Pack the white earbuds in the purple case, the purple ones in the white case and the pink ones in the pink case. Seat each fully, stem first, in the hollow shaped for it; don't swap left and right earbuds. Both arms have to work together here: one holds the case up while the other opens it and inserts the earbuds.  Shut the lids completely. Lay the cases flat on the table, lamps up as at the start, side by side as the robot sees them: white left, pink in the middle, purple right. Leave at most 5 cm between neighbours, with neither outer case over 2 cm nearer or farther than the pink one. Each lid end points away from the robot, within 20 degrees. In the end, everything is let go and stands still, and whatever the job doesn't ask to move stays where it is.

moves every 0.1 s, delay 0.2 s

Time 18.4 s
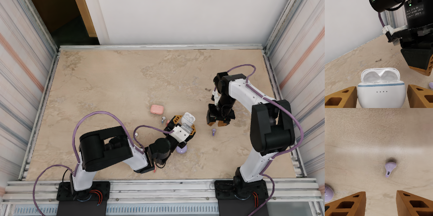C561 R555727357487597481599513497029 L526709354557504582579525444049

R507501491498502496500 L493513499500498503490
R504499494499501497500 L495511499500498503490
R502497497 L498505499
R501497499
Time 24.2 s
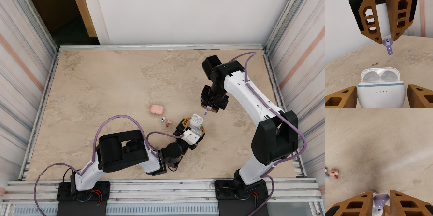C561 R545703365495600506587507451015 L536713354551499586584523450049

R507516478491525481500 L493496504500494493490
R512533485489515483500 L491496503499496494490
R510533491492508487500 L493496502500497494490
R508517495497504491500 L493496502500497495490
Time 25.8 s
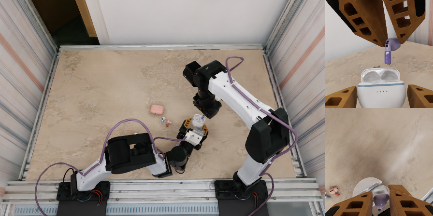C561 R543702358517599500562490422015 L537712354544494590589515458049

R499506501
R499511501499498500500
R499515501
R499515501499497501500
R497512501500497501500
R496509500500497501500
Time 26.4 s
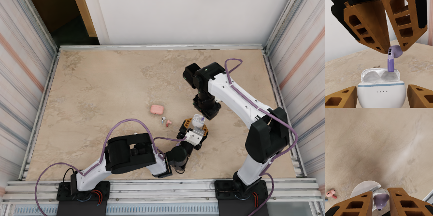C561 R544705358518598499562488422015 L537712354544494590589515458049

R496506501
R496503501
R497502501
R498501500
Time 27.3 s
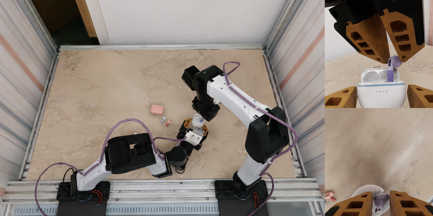C561 R543708358517599500563489423015 L537712354544494590589515458049

hold
hold
hold
hold
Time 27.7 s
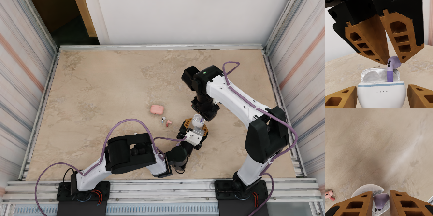C561 R543708358517599500564489424015 L537712354544494590589515458049

hold
R497500499
R495500498
R493499498
R493498498501501502500
R495498499
R497497499501502502500
R498497499501503501500
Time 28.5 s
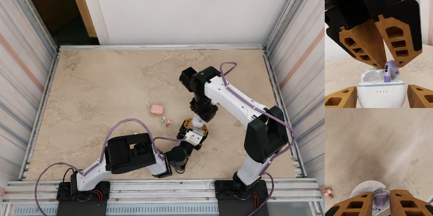C561 R541708357517598500566488425015 L537712354544494590589515458049

R499497499501503501500
R499497499501503501500
R499497500501503501500
R499497500
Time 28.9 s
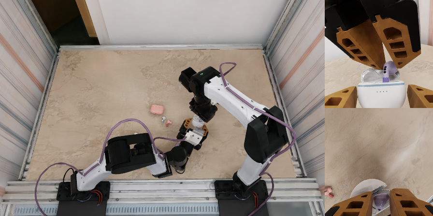C561 R541708357517599500565488425015 L537712354544494590589515458049

R499497500
R499497500
R500497500
R500497500
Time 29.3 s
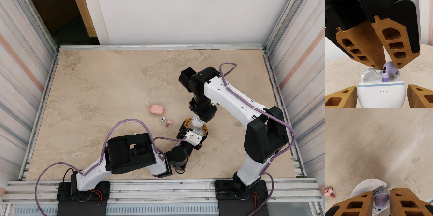C561 R541708357517599500564489424015 L537712354544494590589515458049

R500497500
R500498500
R500498500
R500498500
R500498500
R500498500
R500498500
R500498500
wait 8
R499501500
R499502500
R499504500
R499506499
R499507498
R499509497499500500500
R499509497
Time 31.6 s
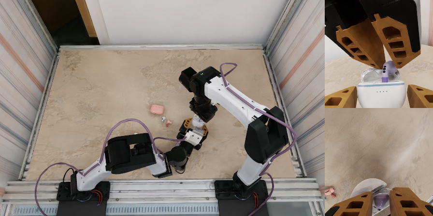C561 R541708357516599500564490424015 L537712354543493590589515458049

R499509497
R499508496
R499508496
R499507497
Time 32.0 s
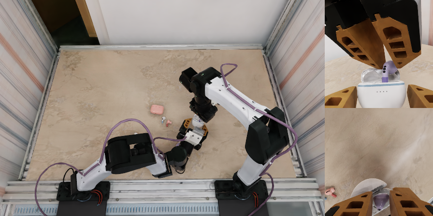C561 R541708357516599501564491424015 L537712354543494590589515458049

R499505497
R500503498
R500503498
R501502498
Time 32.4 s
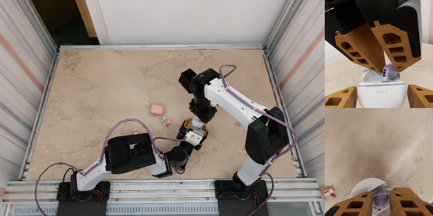C561 R540710357516599501564490424015 L537713354543494590589516458049

R501502499
R501502499
R501502499
R501502499
R501502499
R501502499
R501502499
R501502499
R501501499
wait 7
R501500499499500499514
R501500499499500499507
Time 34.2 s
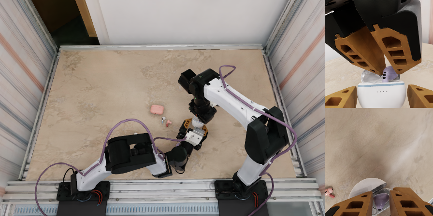C561 R540710357516599500564490424015 L537713354543494590589516458049

L501498500
R498499504 L501497500
R498499505 L501498500
R498499505 L501498501
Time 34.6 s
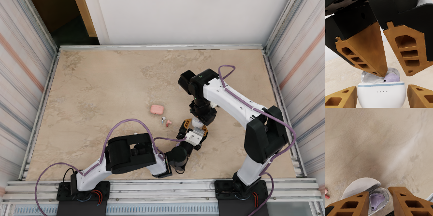C561 R541711355517598497564487424022 L537713354543494590589516458049

R498499505 L501498500
R499497506 L501498500
R500495507503500501500 L501498500
R500495506503500501500 L501498500
R500495506503500501500 L501498500
R500495506503500501500
R500495506503500501500 L501498500
R500495506503500501500 L501498500
R500495506503500501500 L501498500
R500496506
R500497505
R500498504
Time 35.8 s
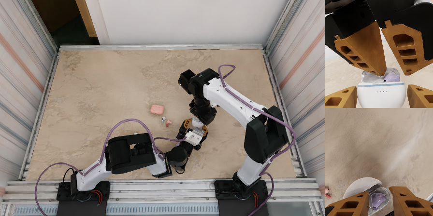C561 R540710356517599498564487424022 L536713354543494590589516458049

R500499503
R500499503
R500499503
R500499502
R500499502
R500499502
R500499502
R500499502
R500499502
R500499502
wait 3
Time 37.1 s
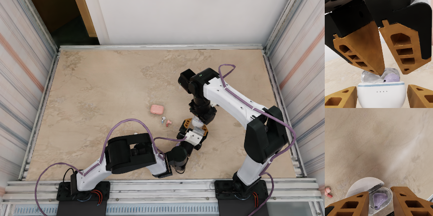C561 R540710356517599499564488424022 L537712354543494590590515458049

hold
hold
hold
hold
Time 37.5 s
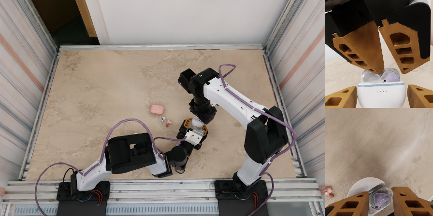C561 R540709357517599500564489424022 L537712355543494590590515458049

hold
R500484502504499503500
R500468504510499507500
R495465503510488506505
R492471499507479503505
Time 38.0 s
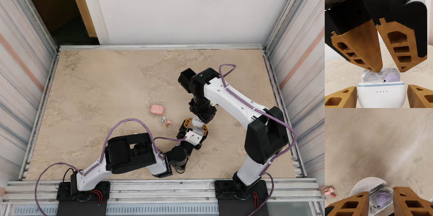C561 R540708357515599503565492424022 L537712355543494590590515458049

R481497496498461496500 L500492489496500499490
R471518493492446490500 L502484478492500498490
R462526490490435487500 L497486460486499501490
R458529491490430486500 L490488448483497503490
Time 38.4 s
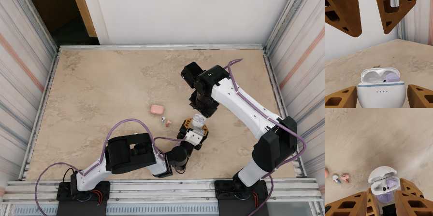C561 R537699359509598515580502440026 L538712353544495590589515457049

R458526490491428486500 L478499451484495507490
R458524489492427487500 L469513460486492511490
R459524487493427487500 L464521476490490513490
R459526484493427486500 L464519485493490512490
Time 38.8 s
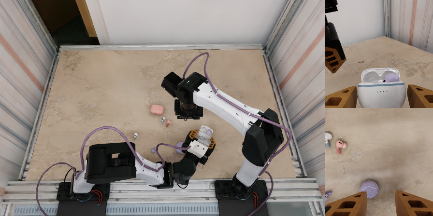C561 R524706356511598514599489504026 L541704336549505587587505450049

R459527481492427485500 L469521495497491511490
R459528480492426485500 L475523500499492511490
R460529477493426484500 L479519503501493509490
R462529475493426484500 L482515503501494507490
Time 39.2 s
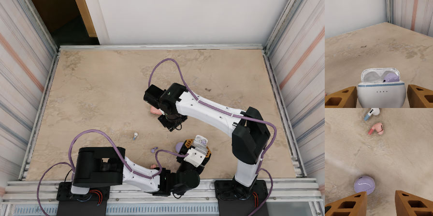C561 R512712350511598518570480569026 L536708329546516588588509453049

R464529473493429484500 L483512503501495506490
R466529472493431484500 L484512502501495506490
R472526475494441485500 L484512502501495506490
R477524477495448486500 L484511502502495506490
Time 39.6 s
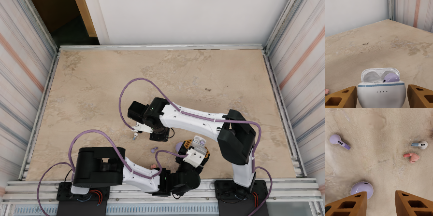C561 R500718343511597522504478597026 L535710329544517588588510454049

R483521481496460489500 L486509502502496505490
R488519484496468490500 L491505501501497503490
R497520487495480491500 L496502501
R506522488495488490500
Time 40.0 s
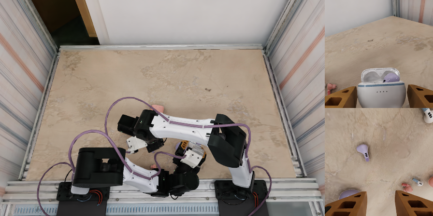C561 R493722338509596525455482588026 L532712330541518590589514457049

R508520490495493491500
R508519489496496492500
R508519489495497493500
R508519489495498493500
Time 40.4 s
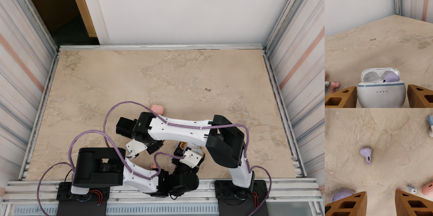C561 R492723337509596525445484582026 L531713330539518590589516458049

R508519489495498493500
R508519489495498493500
R508517489496499493500
R506511491496499495500
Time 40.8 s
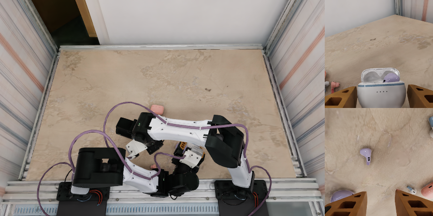C561 R492724337510596525443485581026 L531713330539518590589516458049

R504504494497500498500
R503500496
R504499497
R503499498
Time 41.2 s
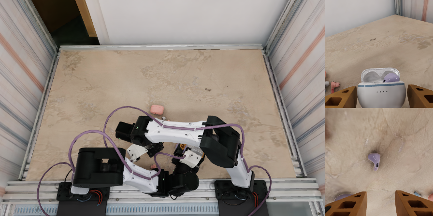C561 R493728335514596524442488580026 L531713330539518590589516458049

R503499498
R503499499
R502499500
hold
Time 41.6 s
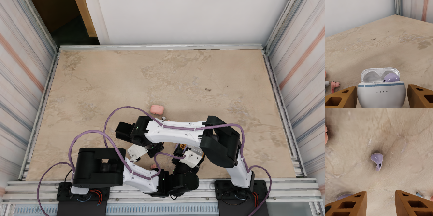C561 R494728335514596523442490581026 L531713330539518590589516458049

hold
R500498501
R500498501
R500498501
R499498501
R499498501
hold
R499498501
hold
R493507498
R488515494500501502500
R486522494499502501500
R484530493
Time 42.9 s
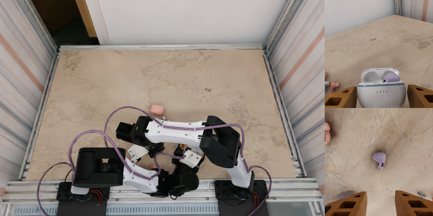C561 R494728334515596522442491581026 L531713330539518590589516458049

R485532495499502500500
R486528497500501501500
R488522499500501501500
R489518499
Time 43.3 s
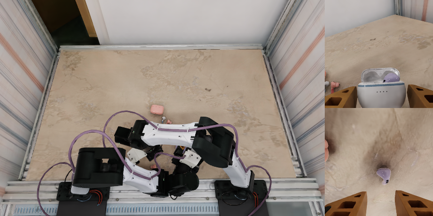C561 R493734333518596520443493582026 L531713330539518590589516458049

R490514499
R491511499
R491510499
R492510498
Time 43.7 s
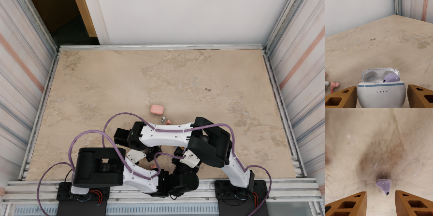C561 R492737333518596520443494582026 L531713330539518590589516458049

R492510498
R492510498
R493509498
R495505499
R497502500
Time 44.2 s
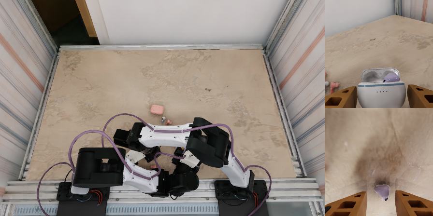C561 R491739333518596520443493582026 L531713330539518590589515458049

hold
hold
hold
hold
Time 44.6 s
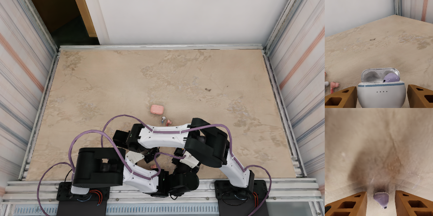C561 R490740332517596520443492582026 L531713330539518590589515458049

R500499500
R499499499
R499499499500500500495
R499499500500500500495
R499499500500500500491
R499499500500500500491
R499499500500500500491
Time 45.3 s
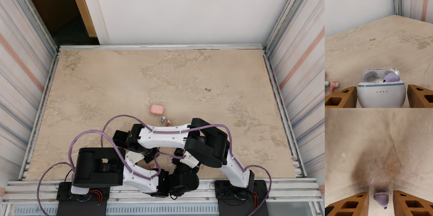C561 R490740332517596520443492582021 L531713330539518590589515458049

R499499500500500500493
R499499500500500500493
R499499500500500500495
R500499500500500500506
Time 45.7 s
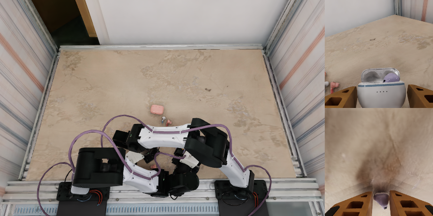C561 R490740332516596520443492582015 L531713330539518590589515458049

hold
hold
hold
hold
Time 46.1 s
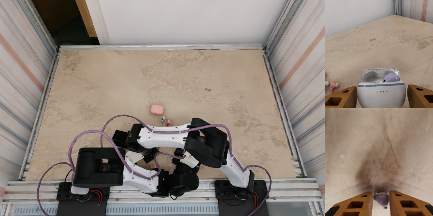C561 R490740332516597520443492582015 L531713330539518590589515458049

R499482500501500504500
R497465501502499507500
R496443505504505513500
R495422510506510519500
R504414521506529524500
R516417530504546526500
R532426535500560526500
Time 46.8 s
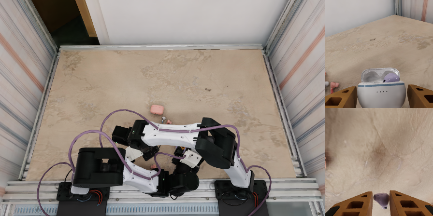C561 R488727333507597523449484584015 L531713330539518590589515458049

R540432535498566526500
R543433528496568527500
R543432523496568529500
R546432519496569531500 L497481510504501496490
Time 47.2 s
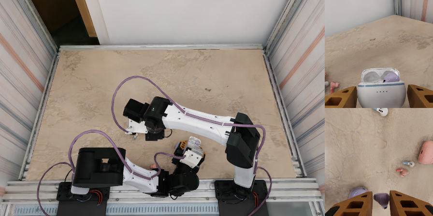C561 R495707343495597524506476597015 L531713330539518590589515458049

R549434516496569531500 L494462519507503492490
R550437510495568531500 L486450528512503490490
R551438507494568532500 L476443535517502490490
R549455500493564530500 L477449529517501492490
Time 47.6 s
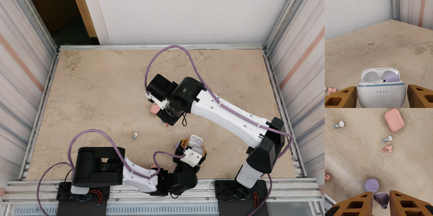C561 R509688350486595527570490570015 L532708332542514590589513456049

R547471495493561528500 L481457519515502494490
R529500492494542519500 L489477508510503499490
R513523493495526511500 L494493503507503503490
R500529500498513506500 L495500502504502504490
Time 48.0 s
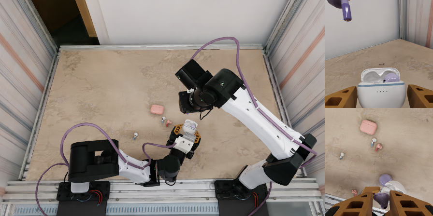C561 R523675350479592532597516516015 L526697341541499591591511459049

R494521507502507505500 L495504502503501504490
R492508511505504506500 L495506502502501504490
R491503511505502505500 L495507502502501504490
R493500510505502504500 L495508502501501505490
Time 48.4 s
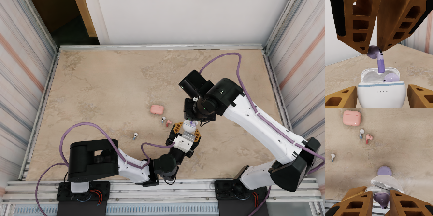C561 R526685347483595527598518499015 L526694341542496591590511458049

R495499508504501503500 L495509502501501505490
R496500507504501503500 L496508503501501505490
R496500507504500503500 L498504502
R496499507504500503500 L499502501
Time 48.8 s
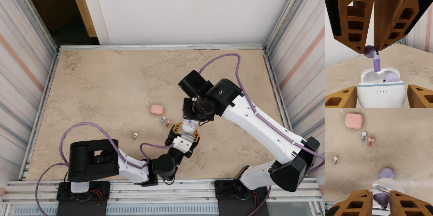C561 R525686348482594528598519497015 L525695341543496590590513458049

R496500507504500503500
R497499506503500502500
R498498504503500502500
R500497503
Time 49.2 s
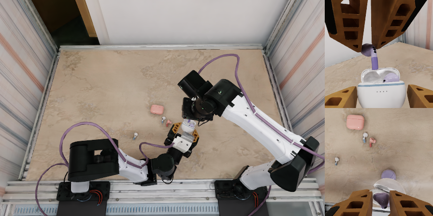C561 R524686349481594529598520498015 L525696341544496590589516457049

R501498502
R502497501
R502497500
R502497500
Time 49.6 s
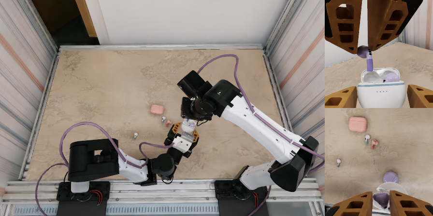C561 R523686350480593530598522498015 L525696341544496590589516457049

R502497500
R502499500
hold
hold
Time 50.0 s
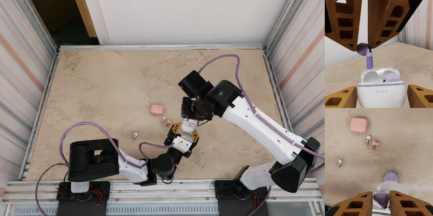C561 R523686349479593531597522498015 L525696341544496590589516457049

R501506499497502501500
R501513499494503503500
R499515497494503503500
R496513496495502503500
R494506497497501503500
R494502498498501503500
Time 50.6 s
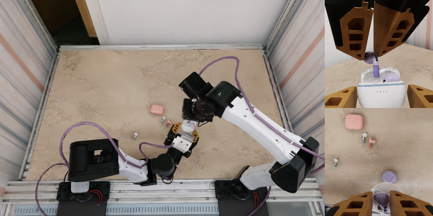C561 R524689349480594528598522496015 L525696341544496590589516457049

R495500499498501503500
R496500499498501503500
R496501498498501502500
R496501498498501502500
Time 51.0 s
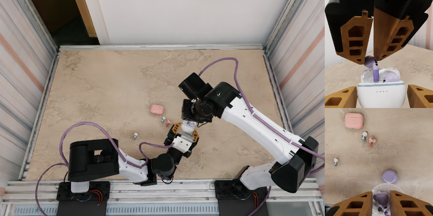C561 R524690349480594527597522496015 L525696341544496590589516457049

R497501498
R498501500
hold
hold
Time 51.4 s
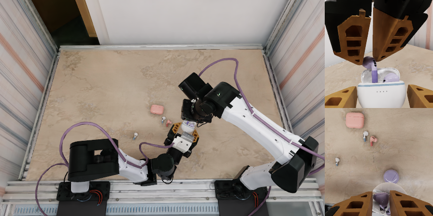C561 R523690349479594527597523495015 L525696341544496590589516457049

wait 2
R499501500
R497501499
R498501499
R498501500
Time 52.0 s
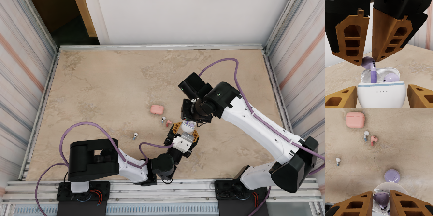C561 R523690349478594527597524494015 L525696341544496590589516457049

R498501499
R498501499
R498501499
R498501499
R498501499
R498501500
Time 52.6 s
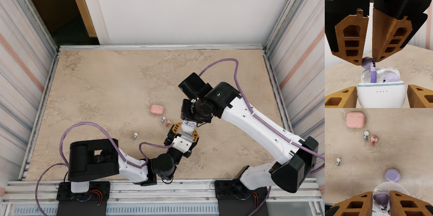C561 R523690348478594527597524494015 L525696341544496590589516457049

hold
hold
hold
hold
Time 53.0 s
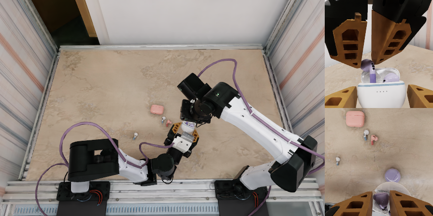C561 R523690348479594526597524494015 L525696341544496590589516457049

R501499498
R502498497500500500500
R503498495499500499500
R504497494
R504497494
R505497495
R505497495
